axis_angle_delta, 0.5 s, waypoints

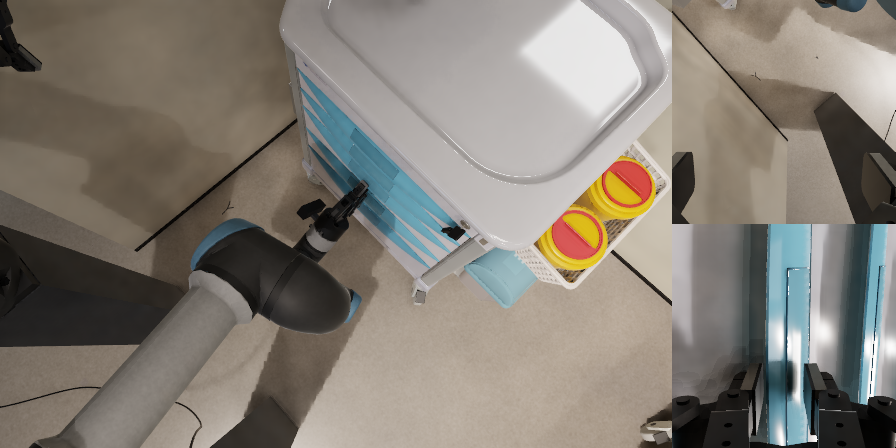R 635 16 -316, 77 0 64, -64 -1 77, 23. L 338 248 322, 3 0 -100, -67 -74 -2, 85. Camera 350 -197 755, 16 17 -97, 73 -68 0

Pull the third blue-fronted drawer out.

right position: -1.4 0.0 0.1; rotation: 0.23 -0.97 -0.09 0.1; gripper: 2.3
left position: 0.7 -0.5 -1.5; rotation: -0.28 -0.08 0.96 2.3
